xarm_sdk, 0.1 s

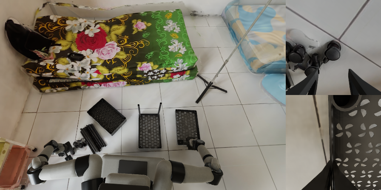R 314 -442 71, -1 0 -100, 100 1 -1, 2. L 209 526 88, 1 0 -100, -65 76 0, 45. Camera 43 -50 1379, 49 1 -87, 6 -100 2
right.set_servo_cartesian([314.4, -442.2, 71.0, -179.6, -0.1, 90.4])
right.set_gripper_position(23)
left.set_servo_cartesian([209.5, 525.6, 87.9, -179.9, 0.5, -139.6])
left.set_gripper_position(426)

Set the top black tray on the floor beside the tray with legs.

right.set_servo_cartesian([312.7, -440.7, 34.0, -179.7, 0.0, 90.2])
right.set_gripper_position(0)
left.set_servo_cartesian([209.5, 523.7, 86.9, -179.9, 0.3, -139.8])
left.set_gripper_position(437)
